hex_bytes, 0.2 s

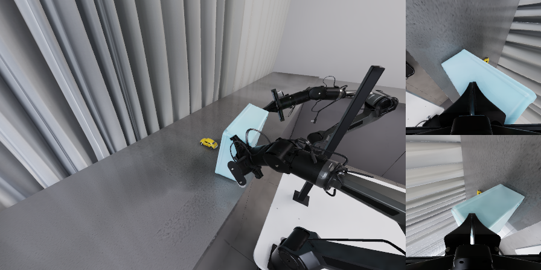R 301 320 703, -89 43 12, 39 87 -30, 0. L 127 381 423, -26 66 70, -56 -70 45, 0. Camera 533, 0 55 83, 100 0 0

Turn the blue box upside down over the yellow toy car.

80A7FA7F8800800800FFF80B8017FE800808801FFF
